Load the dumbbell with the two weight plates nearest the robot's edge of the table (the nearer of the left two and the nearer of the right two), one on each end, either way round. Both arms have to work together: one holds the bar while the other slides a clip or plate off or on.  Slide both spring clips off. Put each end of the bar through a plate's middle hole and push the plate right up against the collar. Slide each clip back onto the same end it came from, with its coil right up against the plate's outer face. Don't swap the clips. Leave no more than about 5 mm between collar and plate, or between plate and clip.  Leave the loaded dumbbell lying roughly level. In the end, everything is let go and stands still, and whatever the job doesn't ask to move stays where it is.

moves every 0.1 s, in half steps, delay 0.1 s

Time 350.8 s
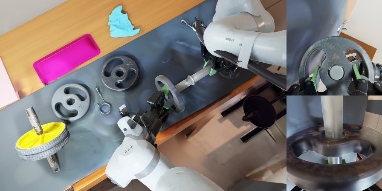C575 R559732333498595469552475418028e609601267 L523728312550526582476413543068e528612203

R497498503 L486488483500494511490
R497498503 L486488483500496511490
R497498503 L487488484500496511490
R497498503 L491488485500496511490
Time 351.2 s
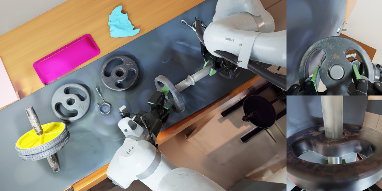C575 R559732333498595469552475418028e609601267 L522728312549527583476413543068e529612203

R497498503 L496488489499498506490
R497498503 L501490494
R497498503 L502494496
R497498503 L502496496
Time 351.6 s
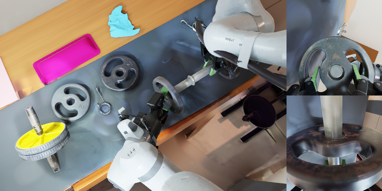C575 R559732333498595469552475418028e609601267 L521727311546529584479412543068e530610201

R497498503
R497498503
R497498503 L504502506
R497498503 L505504513500504500490
R497498503 L504506515
R497498503 L507508520499506502490
R497498503 L507510525499506502490
R497498503 L508512527497506503490
R497498503 L508512527495496507490e524514504
L507512525493488510490e531506494
L506512522492478514490
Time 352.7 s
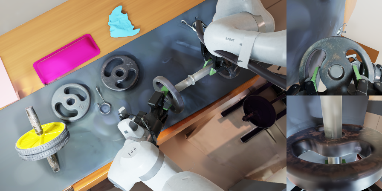C575 R559732333498595470552475418028e609601267 L521727311545531584480412543068e531609200

L507508518491474516490
R497500497 L506504516493474517490
R496500494 L507502514493474517490
R496500494 L510500513497486512490
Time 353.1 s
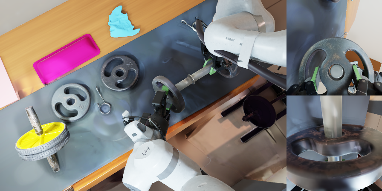C575 R559732334497595470552476418028e610601267 L521728312530537588479413544068e535608197

R496500494 L509500515499498506490
R496498494 L508500517503514499490
R496500494 L507500518505524493490
R496500494 L509502519507532488490
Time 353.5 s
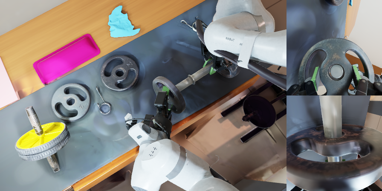C575 R559732334497595470552476418028e609601267 L521728311526538589480413544068e536607196

R496500494 L509504519509536484490
R496500494 L509510519506528487490
R498500495 L510516517501520492490
R499502493 L513520516498514495490
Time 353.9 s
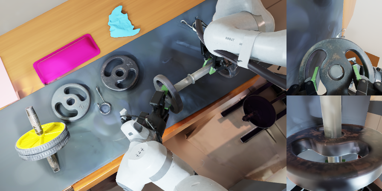C575 R559732334497595470552476418028e609601267 L520726312538532587480411542068e533607198

R501502494 L514520517497512497490
R501502494 L514520517495510496490
R501502494 L514520517495510496490
R501502494 L514520519497510497490
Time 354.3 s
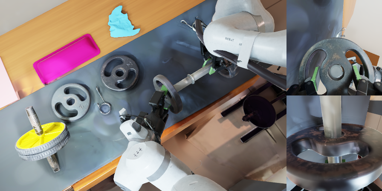C575 R558732334497595470552476418028e609601267 L520726312540532586481411542068e532608198

R500502496 L510518517498506499490
R502500496 L504516515
L496512509
L489504504
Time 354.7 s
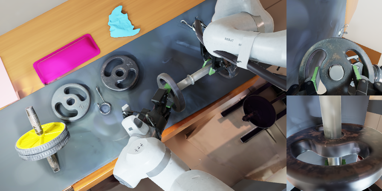C575 R558732333498595470551475418028e609601267 L524728314544533584481412544068e533611200

L485498500
R503496499 L486494498
R503496499 L487492499
R503496499 L490492498
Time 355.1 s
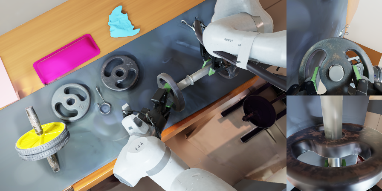C575 R558732333498595470551475418028e609602267 L523729314544533584482412544068e534612201

R504496500 L492494499
R504496500 L494494498
R504496500 L496494498
R504496500 L497494497
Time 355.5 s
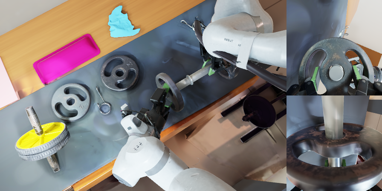C575 R558732333498595470551475418028e609602267 L522729314544533584481412544068e533612201

R504496500 L499492497
R504496500 L504494502501500498490
R504496500 L510494507
R504496500 L518498510502504496490
R504498500 L522498514502506496490
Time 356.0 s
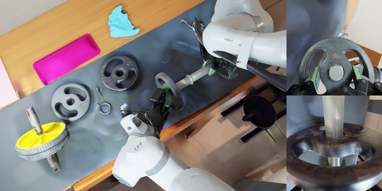C575 R558732333497595470551475418028e609602267 L522729314543533584481412544068e533611201

R503498499 L528500516502506496490
L531502520502506496490
L534504521
R498500495 L538506523
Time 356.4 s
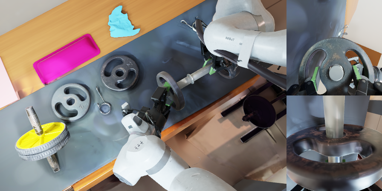C575 R559732334497595470552476418028e610601267 L523728315544532584481412544068e533611201

R498500495 L540510524
R498500495 L538512523
R497502497 L538514523
R497502497 L538516523
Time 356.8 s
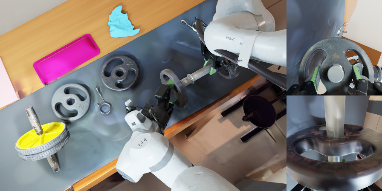C575 R559732334497595470552475418028e610601267 L527727317545532583482412543068e534612201

R497502497 L538518523
R496502498 L538518523
R496502498 L540520524
R496502498 L539522525e535532511
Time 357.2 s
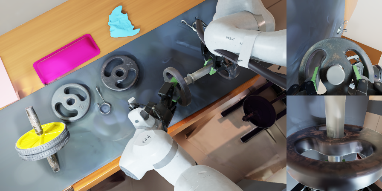C575 R559732333497595469552475418028e610601267 L529727319546532583482412544068e534612201

R496502498 L541522526e536534511
L543524527
R496502498 L543524527
R494502498 L541524526
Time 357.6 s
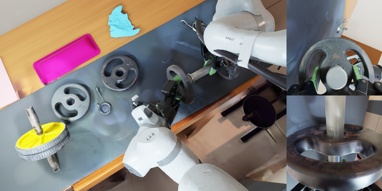C575 R559732333497595469552475419028e609601267 L532727320546532583482412544068e535613201

R494502498 L539522525
R494502498 L537520525
R496502498 L537518525502502496490
L537516525
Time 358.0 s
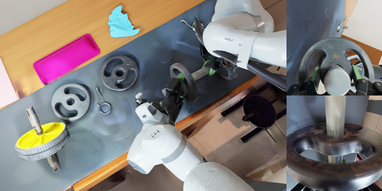C575 R558732333497595469552475419028e609601267 L535727322546532583482412544068e537614201

L536516522
L538516523
L540514524502504496490
L540514524
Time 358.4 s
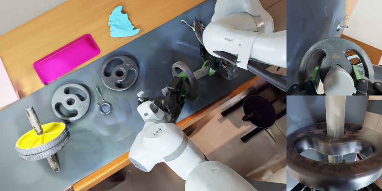C575 R558732333497595470552475418028e609601267 L537727323547532582482412544068e537615202

L536514522
L533514519
L530514517
L530514515
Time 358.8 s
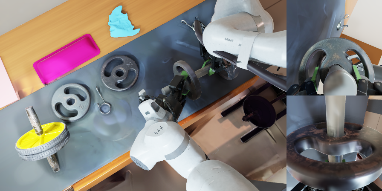C575 R558732333497595470552475418028e609601267 L538727324547532582482412544068e538615202

L529514514
L529512514
L529510514
L529508514
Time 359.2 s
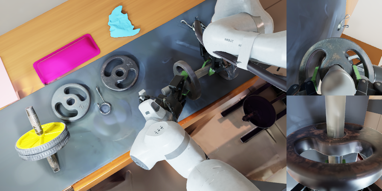C575 R558732333497595470551476418028e609601267 L538728324547532582482412545068e538616203

L529508514
R499504497 L524512515506504492490
R499508497 L519516512509504484490
R499512497 L516518513512506481490
R499514497 L512518512514506478490
R499514497 L511516511511506481490
R499514497 L508512512509504484490
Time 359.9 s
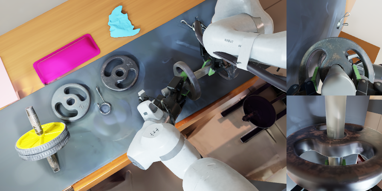C575 R558733333497595470551476418028e609601267 L538729324551527582479412542068e538618204

R499512497 L503532503502500490490
R498510499 L497546497498498495490
R498508499 L493558491494498498490
R500506500 L494554493
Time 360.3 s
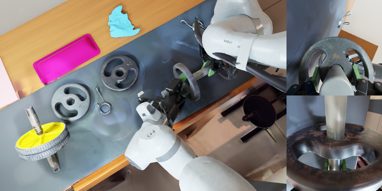C575 R558733333497595470551476418028e609602267 L538731324553525581477412542068e537620206

R500506500 L489564489494498499490e517540516
R500506500 L487574484491498501490e519544517
R500506500 L486580481490498502490
R500506500 L485586478490498502490
R500506500 L483592478488496503490
R500506500 L482596475487496505490
R500506500 L480602472487496505490
R500506500 L478608469484496506490
R500506500 L478608469484496506490
R500506500 L478608469484496506490
R500506500 L478608469486496507490
R500506500 L478608469486496507490
R500506500 L478608469486498507490
R500506500 L478608469486498507490
R500506500 L478608469486498507490
R500506500 L478608469486498507490
R500506500 L478608469486498507490
R500506500 L482618460483498508490
R500506500 L487628449481500509490
R500506500 L488622451482500507514
R500506500 L489618454482500507511
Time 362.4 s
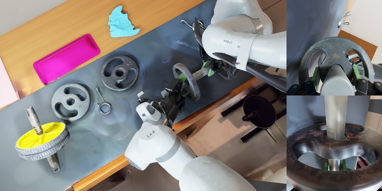C575 R558733333497595470551476418028e609602267 L538731324553524581476412542068e537620206

R500506500 L483606447483500508511
R500506500 L478596440484500506508
R498504504 L472586423486500507500
R498504504 L463574408486500507500
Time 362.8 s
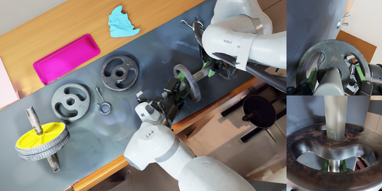C575 R558734332498595470553475419028e609602267 L537730324552524582476412541079e537620206

R498504504 L444566393486500507500
R498504504 L430558383486500507500
R498504504 L442562392485502509500
R498504504 L447554379485504511500
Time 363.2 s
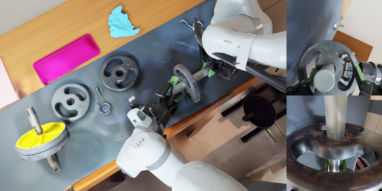C575 R558734332498595470553475419028e609602267 L529726319551521583473412539079e535617204

R498504504 L451546370485506511500
R498504504 L462540386483512525481
R500504504 L469532404480514541481
R500504504 L476528424479516554481
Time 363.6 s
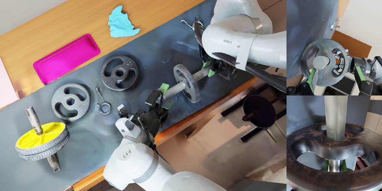C575 R558734332497595469553475419028e609602267 L521721311551522583476411539071e532610200

R500504504 L476530440476516561500
R500504504 L471538442475518563500
R500504504 L459548443476518566500
R500504504 L443556445477518569500
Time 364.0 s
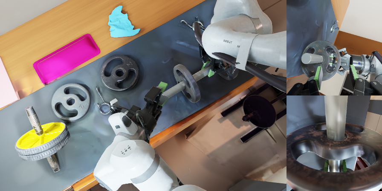C575 R558734332497595469553475419028e609602267 L516711310548535580497409542060e531601192

R500504504 L434562450477518569500
R500504504 L426564455476518570500
R500504504 L419564461476518570500
R500504504 L414568463476518572500
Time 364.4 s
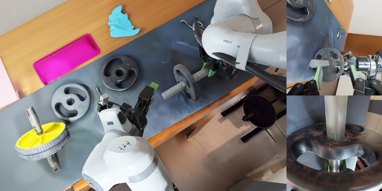C575 R558734332497595469553475419028e609602267 L505707308541550576522413545060e531597186

R500504504 L408568465476520572500
R500504504 L406574466476520572500
R500504504 L402578469475518574500
R500504504 L400588470474518576500
